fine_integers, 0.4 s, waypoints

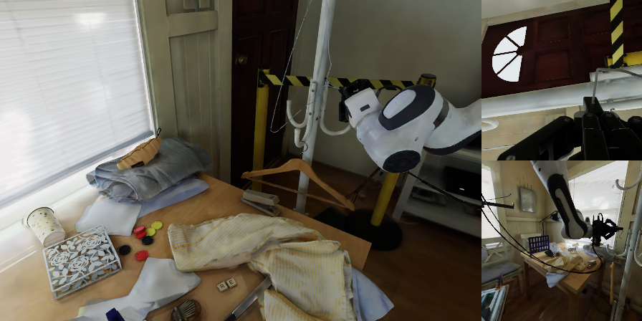R 729 -12 382, 86 -49 11, 18 11 -98, 2. Camera 202 707 651, 70 -48 -52, -56 -83 2
72926,-1209,38244,-6996,15118,-15142,228

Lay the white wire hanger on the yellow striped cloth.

72855,-1020,40628,-7051,15130,-15132,35
